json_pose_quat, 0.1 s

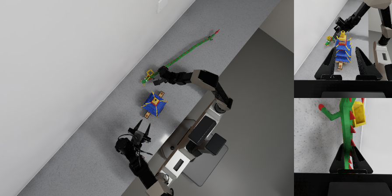R 501 -223 76, 69 -11 -72, 69 -18 70, 19. L 318 133 365, 26 -93 -26, -96 -27 1, 45. Camera 294 142 1303, 11 -12 -99, -75 -67 0
{"right": {"position": [0.501, -0.223, 0.076], "rotation": [0.277, 0.726, 0.576, 0.255], "gripper": 0.019}, "left": {"position": [0.318, 0.133, 0.365], "rotation": [0.371, 0.632, -0.479, 0.483], "gripper": 0.045}}

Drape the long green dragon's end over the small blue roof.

{"right": {"position": [0.499, -0.221, 0.086], "rotation": [0.283, 0.724, 0.575, 0.255], "gripper": 0.000}, "left": {"position": [0.319, 0.138, 0.357], "rotation": [0.355, 0.646, -0.463, 0.491]}}
